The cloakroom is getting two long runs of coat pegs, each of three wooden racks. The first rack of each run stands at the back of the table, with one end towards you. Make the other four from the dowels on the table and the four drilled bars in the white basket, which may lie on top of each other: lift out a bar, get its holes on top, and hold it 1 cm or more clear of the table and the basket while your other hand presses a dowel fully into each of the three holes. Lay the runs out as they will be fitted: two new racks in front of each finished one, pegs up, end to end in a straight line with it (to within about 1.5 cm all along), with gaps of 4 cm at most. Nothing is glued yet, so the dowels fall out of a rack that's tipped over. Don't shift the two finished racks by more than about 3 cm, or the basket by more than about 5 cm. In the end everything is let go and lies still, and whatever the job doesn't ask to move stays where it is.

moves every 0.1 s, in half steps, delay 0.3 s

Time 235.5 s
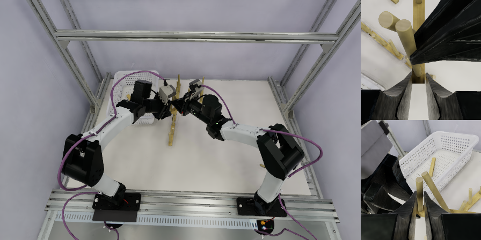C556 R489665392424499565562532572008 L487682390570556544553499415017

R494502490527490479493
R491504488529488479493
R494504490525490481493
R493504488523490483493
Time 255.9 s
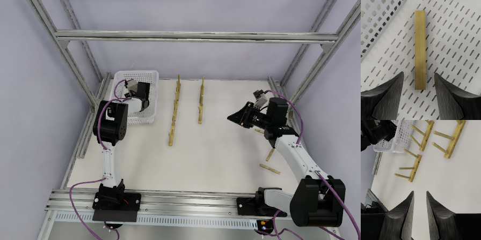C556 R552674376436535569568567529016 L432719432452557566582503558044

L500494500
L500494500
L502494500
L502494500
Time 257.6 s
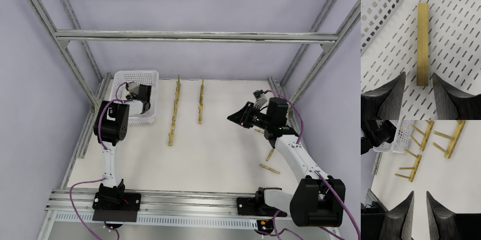C556 R552674376436535569568567529016 L432721430450557565581504559039

L508518498
L508514500
L508514500
L508514498
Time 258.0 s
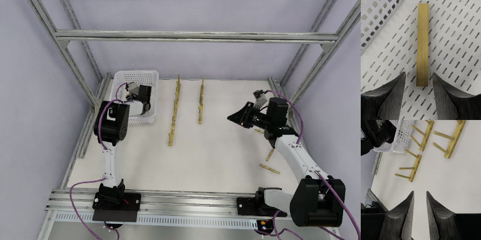C556 R552674376436535569568567529016 L432722430450556566581503559039

L508514496
L508516496
L508516494
L506514496
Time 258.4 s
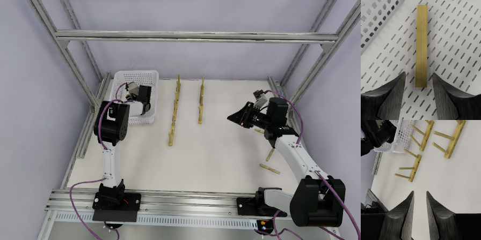C556 R552674376436535569568567529016 L433721430450555567581502559039

L506512496
L502508500
L500508500
L500508498
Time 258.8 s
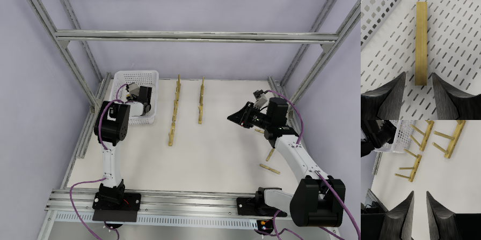C556 R552674376436535569568567529016 L433722430450555567581502559039

L500506498
hold
hold
hold
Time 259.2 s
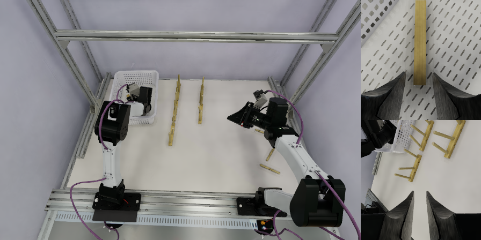C556 R552674376436535569568567529016 L434723430450555567581501559039

R500500500500500500524 L500500500500500500462
R500500500500500500524 L500500500500500500462
R500500500500500500518 L500500500500500500475
L500500500500500500484
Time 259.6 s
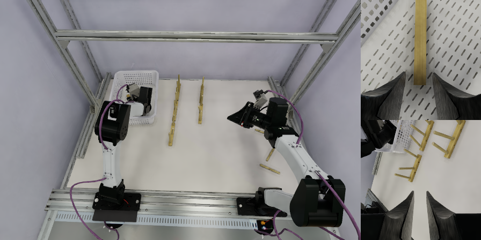C556 R552674376436535569568567529019 L434723430450555567581501559032

L500500500500500500484
L500500500500500500484
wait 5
L500488500
L500474500
R494500502498500502500 L500444500
R488500503496500506500 L500414500
R486500503496500508500 L500402500
R476496505495500516500 L500376502
R464496504493498522500 L502356510508500498490
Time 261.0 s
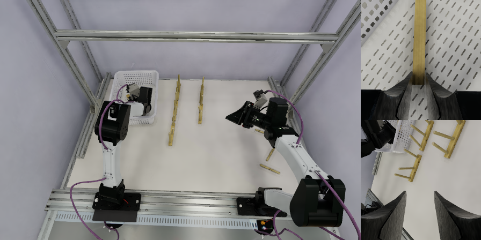C556 R552674376436536568568568528039 L433723429450556566581503559017

R454498504489498527500 L502348510508500498490
R448502500485496531500 L500344508508500498490
R446506498484496535500 L498350500
R446508496482496537500 L498354494
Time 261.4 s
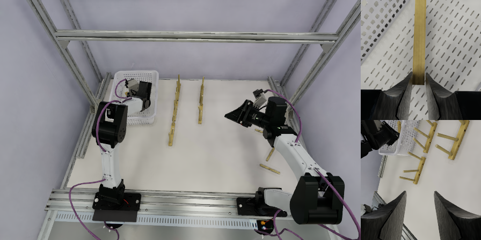C556 R549673378435532569563574526039 L434711430450557565581504559017

R444506497482496539500 L503356488502502500490
R442502497484496539500 L509356482502506500490
R444498497486496537500 L513360475502508498490
R444496497486498539500 L536380458502518498490
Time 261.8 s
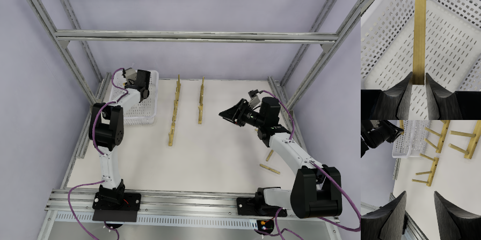C556 R542673379430527566551584519039 L434696432450556566581503559017

R446494498486498539500 L556402447502528498490
R448496500486500537500 L571420439502534498490
R450496502484500537500 L581440434500540500490
R450494502486502537500 L579458432498542500490
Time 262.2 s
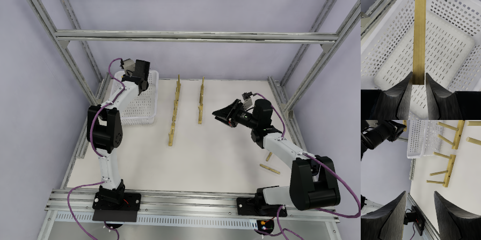C556 R534673379425519563535593513039 L438682429453556568583502556017

R452494502486502537500 L575468436498542500490
R446498508486502535500 L577468440500542498490
R441500517488504535500 L580460446504542496490
R439502521489504533500 L582458448508542496490
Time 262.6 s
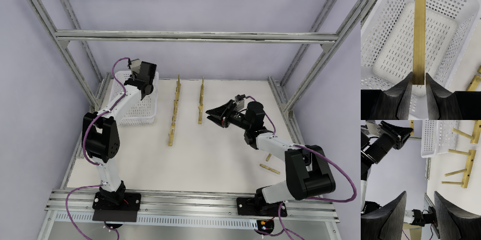C556 R526673380422512561519598505039 L450679419465558574591504541017

R443500527493504526500 L584458446508544496490
R449490532501506518500 L584462446508544496490
R456480538507506514500 L582462450508542496490
R463474532510506510500 L584466450508542494490
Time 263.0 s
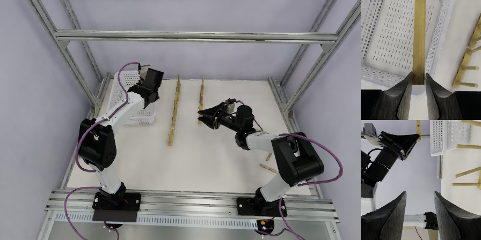C556 R517678382420508559506600494039 L461679411478559578597504524017

R473480523508504506500 L584468448508542494490
R481488515506504504500 L582470448506542494490
R486488511506502504500 L582468446506542494490
R490490506506502504500 L576466450508540494490
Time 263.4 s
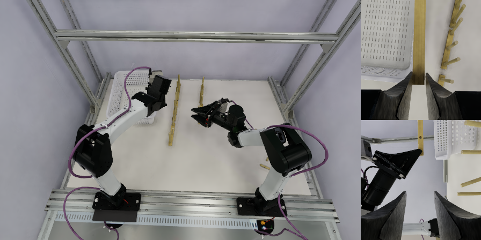C556 R512678387420505560502600494039 L472679404491560580600504508017

R492490502 L568468455508536494490
R492488500 L552468466508530494490
R492488500 L543466474508526494490
R492490500 L537466478508524494490
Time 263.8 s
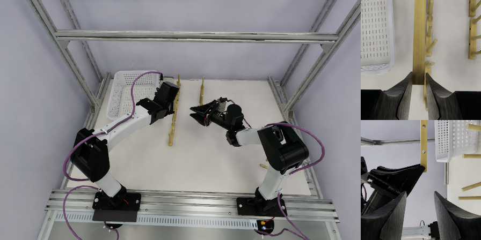C556 R511678388421504561501600495039 L483679396505560580600504491017

R494492500 L535466478508522494490
R496494502 L533464480508520492490
R498494502 L529464483508518492490
L523464485506516492490
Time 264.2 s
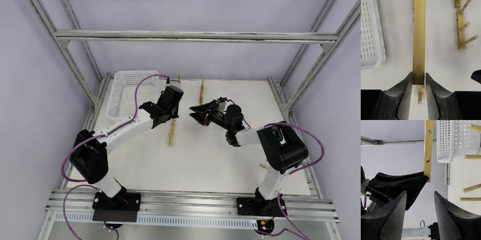C556 R510677388421502561501600497039 L490680391513561578598504481017

L521466485506516494490
L523466483508516494490
L521464483508516494490
L517464487508514492490
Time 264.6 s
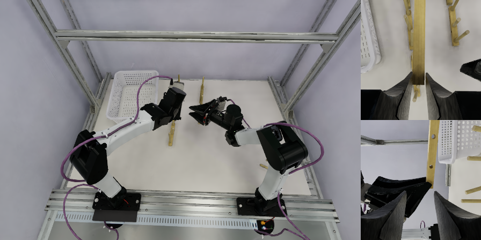C556 R510676389421501562500600498039 L492680390517561578597503477017

L512464491508512492490
L508464496508510492490
L508464496508510494490
L508464496508508494490
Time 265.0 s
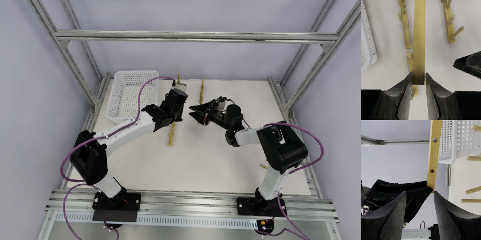C556 R510676389421501562500600498039 L494680388519561577597503474017

L506466498506508494490
L506476500504506494490
L506490500
L504500502
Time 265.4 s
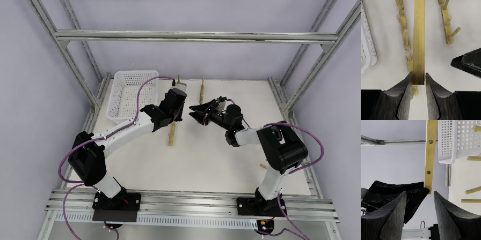C556 R510676389421501562500600498039 L495677388522559578596502472017

hold
hold
hold
hold
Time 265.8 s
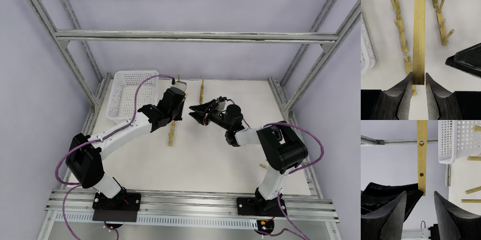C556 R510676389421501562500600498039 L496675387525558578595500469017

R488502509
R475504517
R463506526498500498500
R463512530
R469516527496504496500
R477516525496504496500
R487516519496504496500
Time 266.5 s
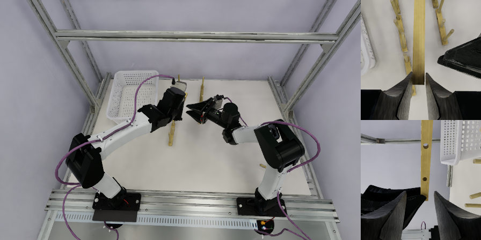C556 R505675391420500560500600499039 L496675387525558578595500469017

R489514517
R491514516
R487514517
R485514517
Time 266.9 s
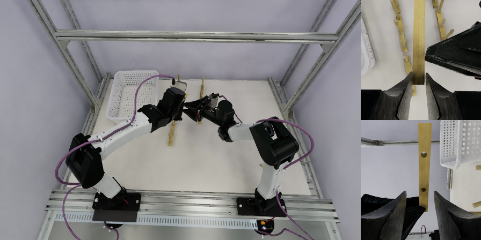C556 R502676393421501561500600498039 L496675387525558578595500469017

R485514515
R491512512
R496512510
R500512508
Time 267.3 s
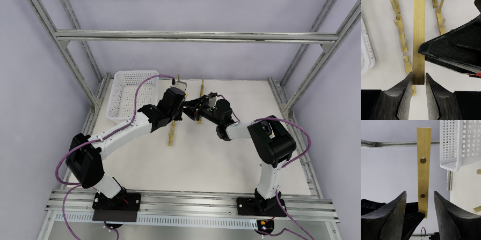C556 R499676395421502561500600498039 L496676387525558578595500469017

R500512506
R500512506
R500510506
R500510504
R500506502
hold
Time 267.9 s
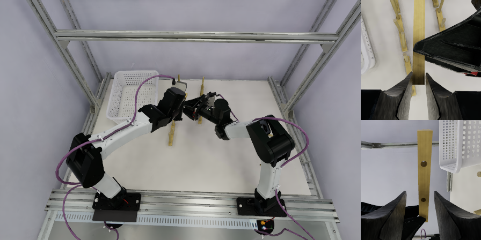C556 R498677396421502561501600497039 L496676387525558577595501469017

hold
hold
hold
R500500500502500500461
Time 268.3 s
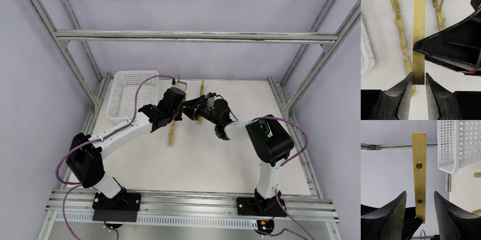C556 R499678396421503562501600496039 L496676387525558578595500469017

R500500500502500500461
R500500500502500500474
R500500500502500500487
R500500500502500500487
R500500500500500500487
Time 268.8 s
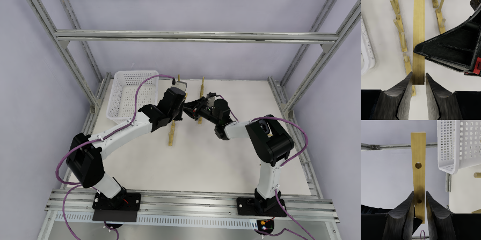C556 R499678396421503562501600496014 L496676387525558578595500469017

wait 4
L498498500500500502520
L498498500500500502520
L498498500500500502519
L500502500
L498506498
L500506498
